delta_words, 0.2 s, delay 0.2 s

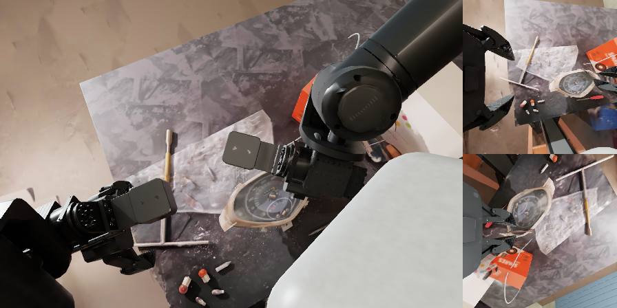R 125 627 179, 5 96 28, 26 -28 92, 25. L -154 619 72, 21 97 15, 34 7 -94, 92. Camera 772, 0 95 32, 100 0 0

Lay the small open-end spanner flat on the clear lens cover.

R left 1 down 11 near 1 tipaway 8 tipright 6 close 8 L right 0 tipaway 0 close 1
